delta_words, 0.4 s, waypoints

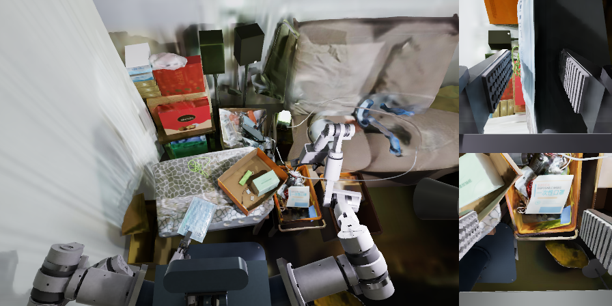R 346 1079 484, -3 100 -3, 100 3 5, 81. L -206 1328 227, 36 14 92, -5 99 -13, 41. Camera 1331, 0 88 47, 100 0 0

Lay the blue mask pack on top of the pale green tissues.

R right 0 tipaway 0 L down 1 close 16
